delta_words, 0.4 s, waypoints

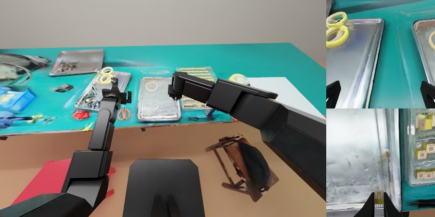R 84 514 376, -1 100 0, 100 1 -7, 11. L -244 477 393, -9 52 85, 99 16 1, 99. Base. Camera 596, 1 86 51, 100 -2 0

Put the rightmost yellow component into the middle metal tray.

R left 57 down 8 away 5 tipaway 1 ccw 1 close 5 L right 0 tipaway 0 B500500500
